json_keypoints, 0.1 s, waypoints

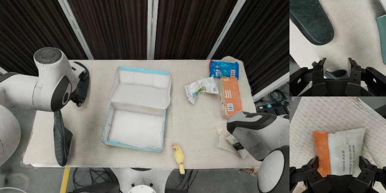R 370 -459 22, -1 0 -100, -64 77 0, 80. L 437 341 185, -4 16 -99, -39 -91 -13, 44. Camera 189 -9 903, 39 5 -92, 11 -99 -1
{"right": {"points": [370.5, -459.0, 141.7, 401.8, -497.3, 21.4, 337.7, -420.5, 21.9]}, "left": {"points": [442.3, 322.0, 303.5, 424.9, 311.9, 181.0, 449.5, 370.2, 189.3]}}

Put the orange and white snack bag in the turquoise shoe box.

{"right": {"points": [369.1, -448.4, 213.5, 399.8, -486.8, 93.1, 335.8, -410.0, 93.8]}, "left": {"points": [443.0, 322.1, 303.4, 425.3, 312.8, 180.9, 449.8, 371.2, 189.5]}}
